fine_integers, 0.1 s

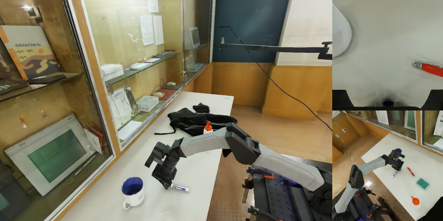R 573 5 13, 41 1 -91, 1 -100 0, 40. Camera 344 500 707, 35 -82 -46, -93 -36 -7
57285,473,1342,-30671,-96,-6504,4024

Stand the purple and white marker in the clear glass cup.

57599,468,1409,-30625,-127,-6708,636
